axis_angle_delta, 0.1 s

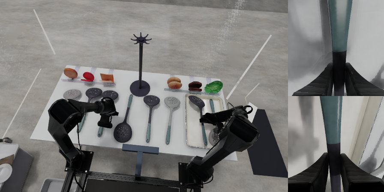R 284 -368 59, 13 51 -85, -17 85 49, 15. L 276 228 29, 25 33 -91, -2 94 34, 14. Camera -133 -40 913, 54 4 -84, 11 -99 3

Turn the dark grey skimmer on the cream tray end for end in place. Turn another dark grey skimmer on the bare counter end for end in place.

right position: 0.5 -0.1 0.0; rotation: 0.08 -0.55 -0.83 1.8; gripper: 0.0
left position: 0.1 -0.1 -0.2; rotation: -0.03 -0.27 -0.96 1.5; gripper: 0.0
